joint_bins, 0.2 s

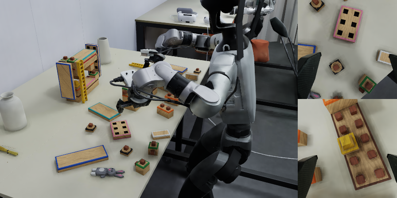R joints -65 -51 34 9 35 56 57, 329 -84 93, 17 67 -73, 88 -44 -20, 82. L joints -9 85 28 -12 -31 62 -71, 254 270 154, 43 -39 -82, -66 -75 1, 82. Camera -87 1000 638, 31 -81 -49, -93 -36 0

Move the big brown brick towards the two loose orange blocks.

93 166 165 167 96 103 140 255 128 128 128 128 128 128 128 255
